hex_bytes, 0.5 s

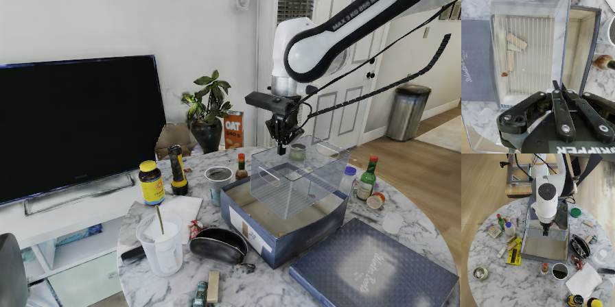R 146 328 662, -2 100 -3, -59 2 81, 4. Camera 587, -1 45 89, 100 2 0

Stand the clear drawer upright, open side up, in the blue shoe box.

826A008307FA801841FFB
